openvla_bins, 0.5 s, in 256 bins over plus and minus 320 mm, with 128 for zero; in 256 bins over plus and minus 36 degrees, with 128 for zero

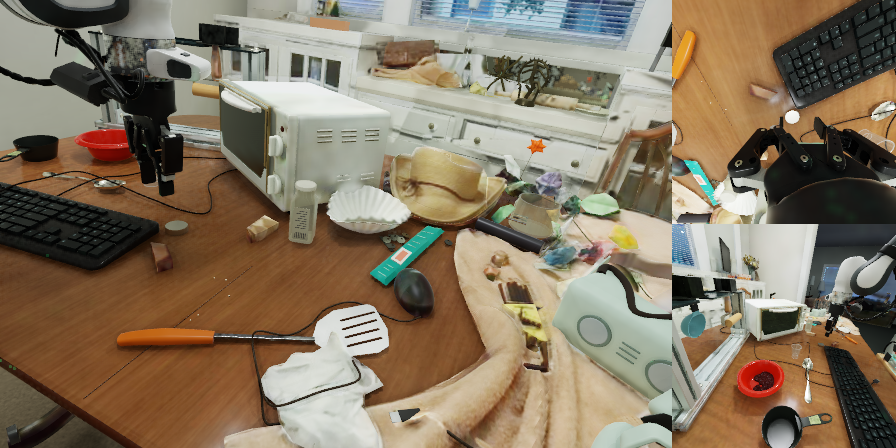R -284 -63 635, -10 89 45, -72 -38 58, 58. Camera 352, 11 -89 -45

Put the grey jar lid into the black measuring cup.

128 132 130 128 128 128 169
